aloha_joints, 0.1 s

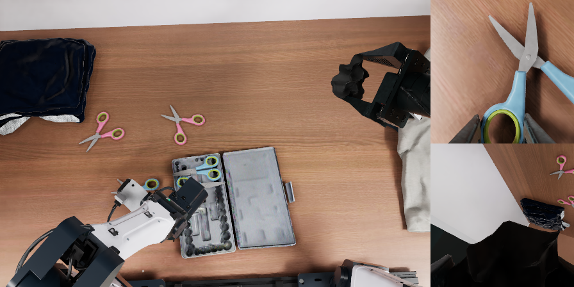R joints -12 79 99 -71 -39 108, 325 -211 387, 61 51 -60, -79 41 -46, 68. L joints -41 89 29 -35 -37 -93, 197 212 23, 33 50 -80, 78 -62 -6, 30. Camera 29 33 896, 36 -1 -93, -4 -100 0
[-0.717, 1.555, 0.514, -0.616, -0.645, -1.617, 0.33, -0.214, 1.372, 1.727, -1.232, -0.682, 1.879, 0.74]

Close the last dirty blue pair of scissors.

[-0.696, 1.409, 0.557, -0.690, -0.672, -1.508, 0.00, -0.214, 1.372, 1.727, -1.232, -0.682, 1.879, 0.30]
